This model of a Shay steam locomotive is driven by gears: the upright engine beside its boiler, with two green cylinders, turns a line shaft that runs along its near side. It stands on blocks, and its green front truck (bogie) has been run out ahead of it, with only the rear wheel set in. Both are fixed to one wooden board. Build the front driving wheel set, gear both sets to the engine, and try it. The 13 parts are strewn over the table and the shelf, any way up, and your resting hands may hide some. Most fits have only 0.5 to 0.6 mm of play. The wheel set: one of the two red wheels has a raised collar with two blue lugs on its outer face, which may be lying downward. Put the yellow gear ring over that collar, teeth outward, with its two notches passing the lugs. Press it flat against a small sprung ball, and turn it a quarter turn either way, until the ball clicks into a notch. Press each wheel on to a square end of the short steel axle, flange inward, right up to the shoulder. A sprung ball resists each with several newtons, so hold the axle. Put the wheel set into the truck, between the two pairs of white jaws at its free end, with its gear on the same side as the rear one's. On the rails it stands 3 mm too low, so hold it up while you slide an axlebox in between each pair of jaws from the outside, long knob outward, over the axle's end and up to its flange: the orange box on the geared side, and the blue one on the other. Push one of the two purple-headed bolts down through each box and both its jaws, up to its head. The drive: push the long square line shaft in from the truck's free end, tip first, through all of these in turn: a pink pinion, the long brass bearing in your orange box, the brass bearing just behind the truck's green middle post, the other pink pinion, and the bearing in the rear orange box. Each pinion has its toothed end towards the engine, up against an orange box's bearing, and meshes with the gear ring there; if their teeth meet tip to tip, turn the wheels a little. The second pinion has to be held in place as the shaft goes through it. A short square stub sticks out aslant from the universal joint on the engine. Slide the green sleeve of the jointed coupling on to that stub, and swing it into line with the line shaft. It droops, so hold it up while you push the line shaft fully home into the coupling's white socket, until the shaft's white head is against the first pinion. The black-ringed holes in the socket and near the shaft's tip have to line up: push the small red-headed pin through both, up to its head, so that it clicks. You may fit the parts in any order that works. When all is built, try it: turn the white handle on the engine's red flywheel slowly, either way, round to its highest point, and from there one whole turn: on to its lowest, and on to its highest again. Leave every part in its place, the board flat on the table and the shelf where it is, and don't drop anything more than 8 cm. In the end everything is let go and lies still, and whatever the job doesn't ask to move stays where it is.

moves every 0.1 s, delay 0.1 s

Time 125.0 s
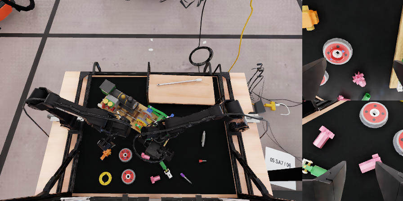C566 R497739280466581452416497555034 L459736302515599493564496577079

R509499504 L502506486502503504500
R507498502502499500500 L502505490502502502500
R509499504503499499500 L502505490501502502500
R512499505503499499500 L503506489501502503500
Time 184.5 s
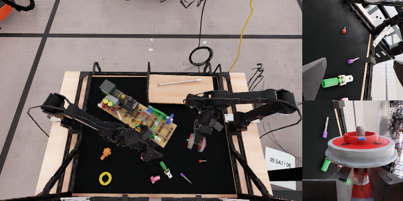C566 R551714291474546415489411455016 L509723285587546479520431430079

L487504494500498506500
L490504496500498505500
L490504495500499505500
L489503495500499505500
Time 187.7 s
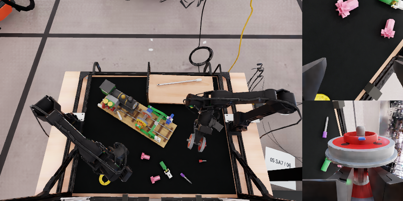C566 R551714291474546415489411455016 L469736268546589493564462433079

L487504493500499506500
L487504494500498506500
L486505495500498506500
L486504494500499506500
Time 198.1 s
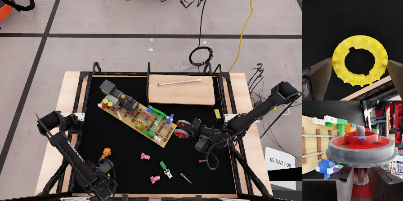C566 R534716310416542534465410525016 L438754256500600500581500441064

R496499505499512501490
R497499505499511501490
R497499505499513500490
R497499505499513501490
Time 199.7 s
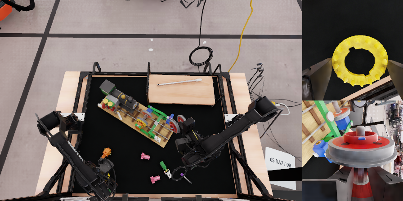C566 R530716316451545575488412546016 L438754256500600500581500441064

R498500502500505500490
hold
hold
hold
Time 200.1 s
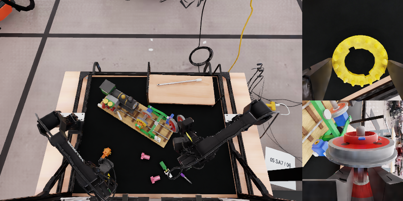C566 R530716317455546577490412547016 L438754256500600500581500441064

hold
L505498504500498498490
L509495507500497495490
L512494508500496493490
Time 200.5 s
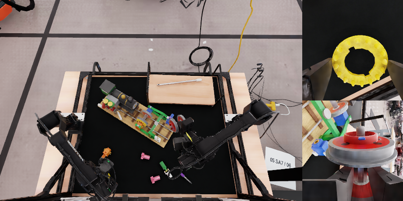C566 R530716317455545577490412546016 L439754257502600500581499442064

L512494508500496493490
L511494508500496494490
L511494508500497494490
L512494509500496493490
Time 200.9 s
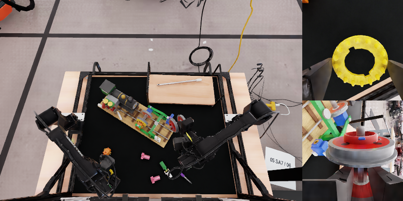C566 R530716317455545577490412546016 L443752260510599500584491446064

L512493508499496493490
L512493508499496493490
L512493509500496493490
L508496506500497495490
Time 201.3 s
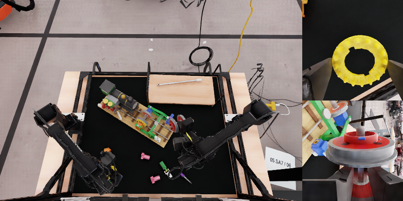C566 R530716317455545577490412546016 L448749263520598500585483450064

L509496507500497495490
L510495508500497494490
L512493509500496493490
L511493508500496494490
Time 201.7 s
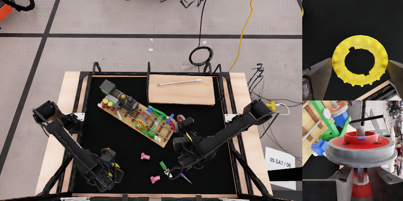C566 R530716317455545577490412546016 L452747266529596501586475455064

L512493508500496493490
L509495506500497495490
L509495506500497495490
L510494507499497494490
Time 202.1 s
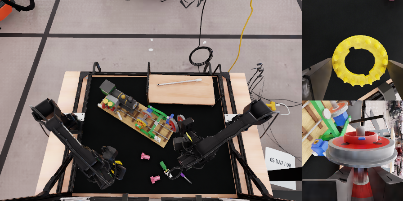C566 R530716317455545577490412546016 L456745269535594502585469458064

L512493509499496493490
L512493509500496493490
L511493509500496494490
L508495506500497495490
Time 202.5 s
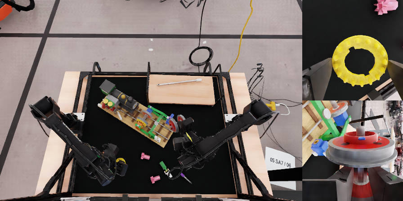C566 R530716317455545577490412546016 L461742272544590504584461463064

L508495506500497495490
L510495508500497494490
L512493509500496493490
L512493509500496493490
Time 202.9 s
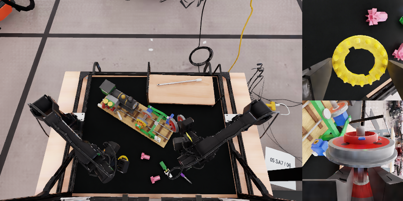C566 R530716317455545577490412546016 L464741274549587505583455466064

L511493508500496494490
L508495507500497496490
L508495506499497495490
L510494507499497494490
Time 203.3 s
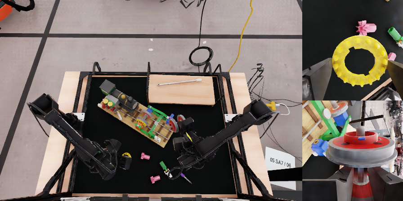C566 R530716317455545577490412546016 L468738277556583508580448470064

L512493509500496493490
L511493509500496493490
L511493509500496493490
L508495506500498495490
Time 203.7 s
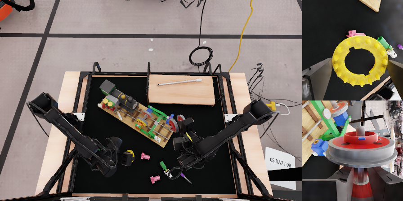C566 R530716317455545577490412546016 L472736280562578510577442474064

L508495507500498495490
L509494508500497495490
L511494509500496494490
L512493509500496493490
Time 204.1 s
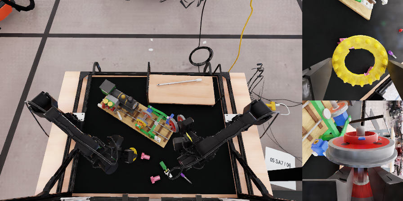C566 R530716317455545577490412546016 L476734283567573512573436477064

L511493509500496493490
L508495506500497495490
L508494506500497495490
L509494507500497494490
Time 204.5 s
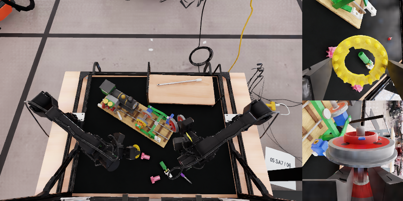C566 R530716317455545577490412546016 L480732286572567515569430481064

L511493509500496493490
L511493509500496493490
L511493508500496494490
L508495506500497496490
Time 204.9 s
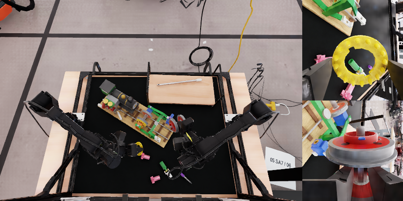C566 R530716317455545577490412546016 L485729289578560519562423484064

L508495506500497495490
L510493508500497494490
L511494509500497493490
L511494509500496493490
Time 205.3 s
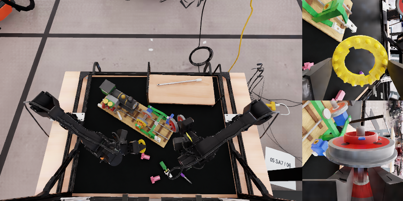C566 R530716317455545577490412546016 L488727292581555522558420487064

L511493509499496493490
L507495506500497496490
L507495506500497496490
L509494508500497494490
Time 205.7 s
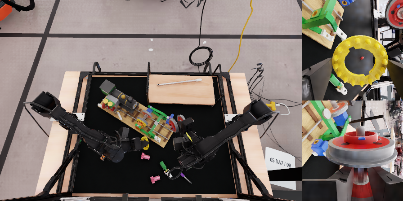C566 R530716317455545577490412546016 L492725295584548526552415490064

L511493509500496493490
L511493509500496493490
L511494508500496494490
L508495506500497496490
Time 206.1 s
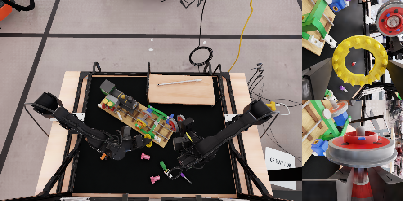C566 R530716317455545577490412546016 L496722298587541529544411492064

L508494506500497495490
L509494508500497494490
L511493510500496493490
L510494509500496494490
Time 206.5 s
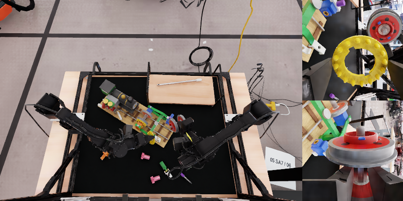C566 R530716317455545577490412546016 L500720301588533534537407495064

L511492509500496493490
L508494506500498495490
L508496506500498496490
L509495507500497495490
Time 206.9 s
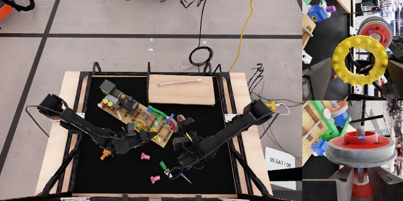C566 R530716317455545577490412546016 L504718303589527537531405496064

L510495508499497494490
L510494507499497494490
L509495507500497496490
L508495506500497496490
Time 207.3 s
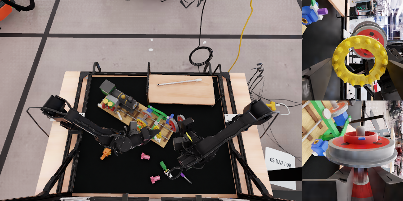C566 R530716317455545577490412546016 L508716306589521540524403498064

L507496506500498496490
L505497504500498497490
L505499503
L506499503
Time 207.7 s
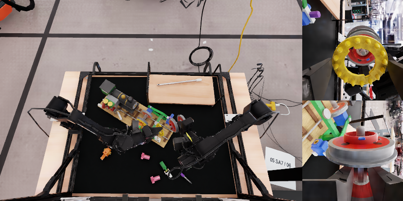C566 R530716317455545577490412546016 L510715308589517543520402498064

L506500503500500499490
L505499503
L504499503500499499490
L505499503
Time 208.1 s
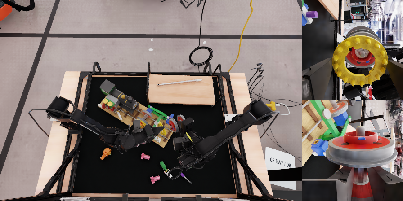C566 R530716317455545577490412546016 L513715309589516543519402498064

L505499503500499499490
L504499502
L504500503
L505500502500500499490
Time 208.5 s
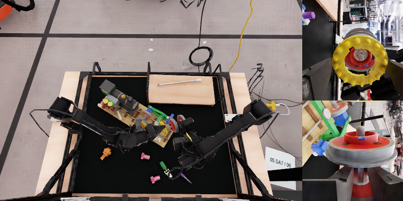C566 R530716317455545577490412546016 L514714310589515544518402499064

L505499502
L505499502
L504499503500499499490
L504499503
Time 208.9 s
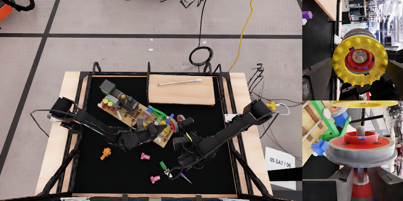C566 R530716317455545577490412546016 L516714312589515544517401499064

L503499501
hold
hold
hold
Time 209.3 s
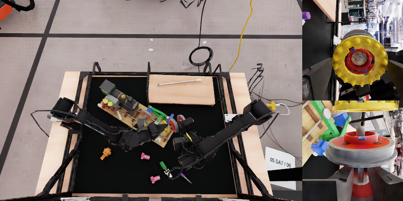C566 R530716317455545577490412546016 L517714312588514545516401499064

hold
L502500499499500499490
L504501499
L505500498
L505500499499500499490
L505499499
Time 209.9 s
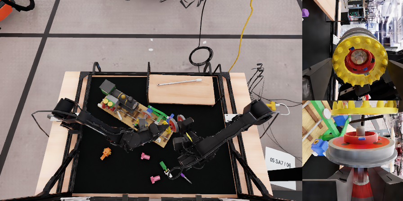C566 R530716317455545577490412546016 L518714311589514544516401499064

L505500498
L504500499
L504500500
L504499501499500499490
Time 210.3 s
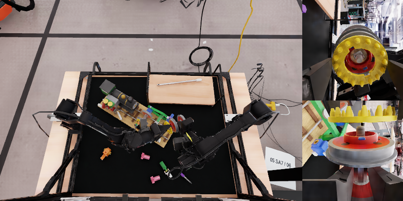C566 R530716317455545577490412546016 L520714311589513544515401500064

L505500502
L505499502
L504500501
L502500501
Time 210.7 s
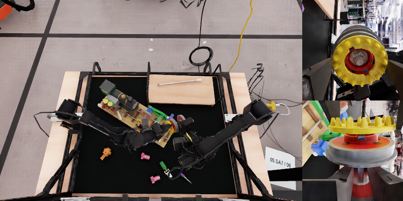C566 R530716317455545577490412546016 L522715312589513544514401501064

hold
hold
hold
L502500501
L504500502
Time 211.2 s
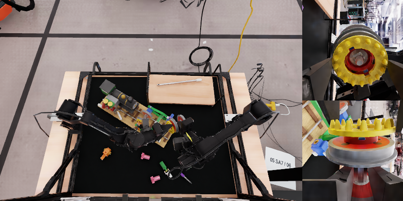C566 R530716317455545577490412546016 L522715312589513544514401501064

L504500503
L504501503
L503500502
hold
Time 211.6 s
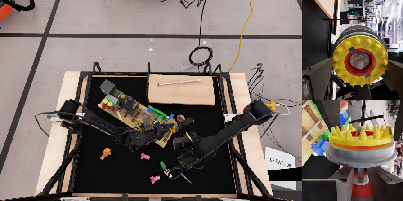C566 R530716317455545577490412546016 L524715313589513544514401501064

L501500501
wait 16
L501501501
L502502503
L502500503500501500490
L502500503
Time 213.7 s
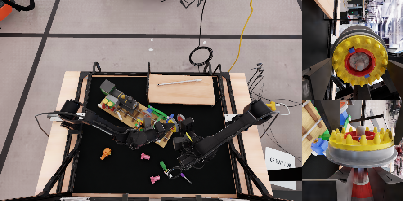C566 R530716317455545577490412546016 L525715313589513544514401501064

L502500502
L501500502
L501500501503500502490
L501500502505500503490
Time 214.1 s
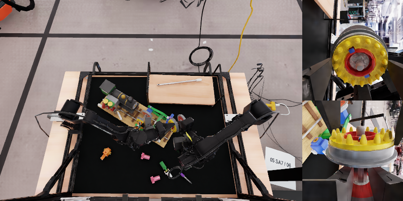C566 R530716317456546577489412546016 L525715313589514544515401500064

L501500501508501504490
L500500501509501505490
L500499501512501506490
L500500501515502508490
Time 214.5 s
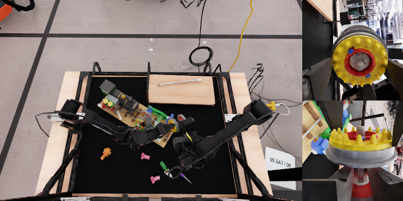C566 R530716317456546577489412546016 L525715313589514544521403488064

L500500502516502508490
L500500501517502508490
L501499501517502509490
L501499501517502509490
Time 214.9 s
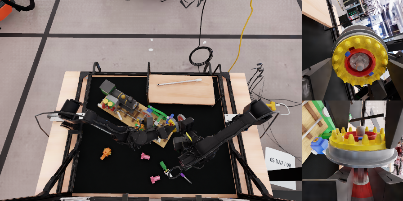C566 R530716317456546577489412546016 L525715313589514544530410467064

L500500502517502509490
R499499499 L500500501517502508490
L500499501517502508490
L500499501517502509490
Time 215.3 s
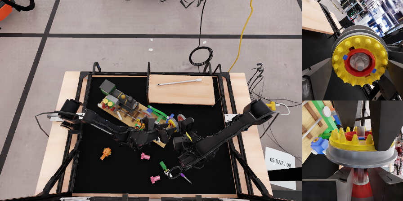C566 R530716317456546577489412546016 L525715313589514543539427444064

L501500501517502509490
L501499500517502509490
L501501501517502509490
L500500501517502509490
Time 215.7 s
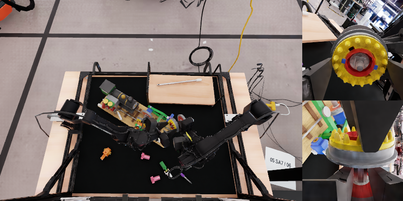C566 R530716317456546577489412546016 L525715313589515544544447427064

L500500501517502509490
L500500501517502508490
L501499502517502508490
L501501501517502509490
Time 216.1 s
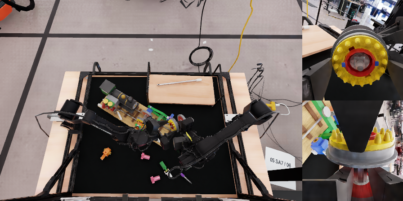C566 R530716317456546577489412546016 L525715313589514543546468417064

L500500501516502509490
L500500501517502509490
L500500501515502508490
L501500501513502507490
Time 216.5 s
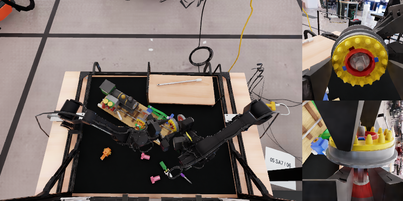C566 R530716317455546577489412546016 L525715313589515543544497410064

L501501501510501505490
L500500502508500504490
L500499500504500502490
L500499500
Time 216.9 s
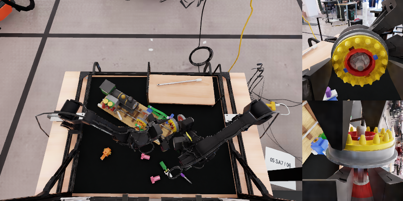C566 R530716317455546577489412546016 L525715313589515544543509410064

hold
hold
hold
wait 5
L500500500500500500514
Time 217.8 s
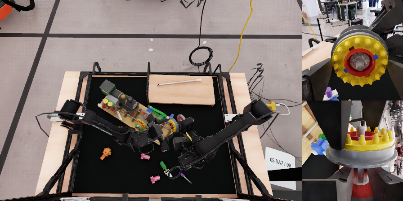C566 R530716317455546577490412546016 L525715313589515544543509410064

L501499500500500500509
L501499501500500500506
hold
hold
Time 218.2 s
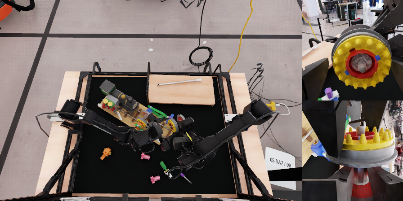C566 R529716317455545577491412546016 L525715314589515544543509410073

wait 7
R499503499500497499490 L494500497
R497507497500494498490 L489500495499499500500
R496509497500493497490 L487500493
R496509497499493497490 L487499493499499501500
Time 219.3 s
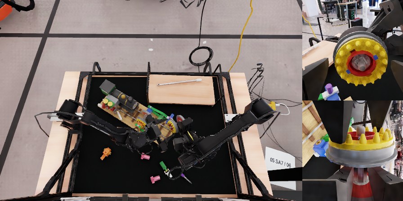C566 R529718316451546574485412545016 L522715312588516544543508410073

R496508497499493497490 L486499494
R498505498499496498490 L492499496
R499503499500497499490 L492502496499499501461
R498503499499497500490 L489502495498498501461
